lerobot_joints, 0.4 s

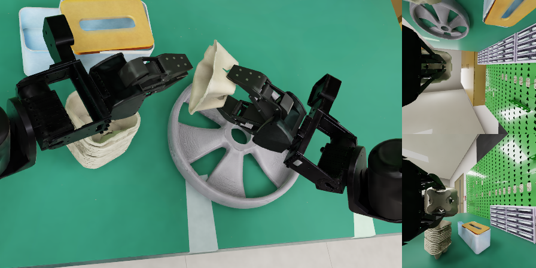R joints -89 -57 129 -104 -168 3 38, 516 -107 265, 59 81 0, 0 0 -100, 62. L joints -34 27 -42 -78 131 38 0, 542 -37 263, 40 -92 0, -1 0 100, 14. Camera 149 203 887, 39 -35 -85, -13 -93 33
{"right_j1.pos": -88.9, "right_j2.pos": -57.4, "right_j3.pos": 129.0, "right_j4.pos": -103.9, "right_j5.pos": -167.6, "right_j6.pos": 2.9, "right_j7.pos": 38.3, "right_grip.pos": 60, "left_j1.pos": -33.5, "left_j2.pos": 27.0, "left_j3.pos": -41.8, "left_j4.pos": -77.6, "left_j5.pos": 131.0, "left_j6.pos": 37.6, "left_j7.pos": 0.4, "left_grip.pos": 14}

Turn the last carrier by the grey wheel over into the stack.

{"right_j1.pos": -86.7, "right_j2.pos": -58.3, "right_j3.pos": 126.4, "right_j4.pos": -103.5, "right_j5.pos": -166.7, "right_j6.pos": 3.5, "right_j7.pos": 37.2, "right_grip.pos": 45, "left_j1.pos": -33.9, "left_j2.pos": 26.9, "left_j3.pos": -42.0, "left_j4.pos": -76.9, "left_j5.pos": 131.0, "left_j6.pos": 38.3, "left_j7.pos": -0.1, "left_grip.pos": 13}
